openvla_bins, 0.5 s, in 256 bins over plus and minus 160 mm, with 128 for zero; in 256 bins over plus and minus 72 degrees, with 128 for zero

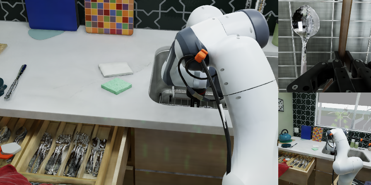R 226 98 1435, 2 80 60, -12 60 -79, 16. Camera 1002, 0 -80 -61

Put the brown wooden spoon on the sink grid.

127 95 103 128 128 128 87
